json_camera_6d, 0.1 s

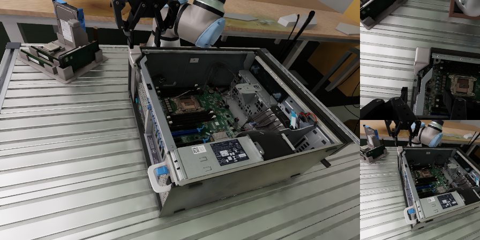R -84 -185 470, -20 62 76, 90 -19 39, 61. Camera 470, 20 -65 -73
{"arm": {"position": [-0.084, -0.185, 0.470], "rotation": [-0.389, -0.761, 0.519, 0.899, -0.193, 0.393], "gripper": 0.061}}

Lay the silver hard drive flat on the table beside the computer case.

{"arm": {"position": [-0.157, -0.249, 0.512], "rotation": [-0.541, -0.713, 0.446, 0.816, -0.316, 0.484], "gripper": 0.060}}
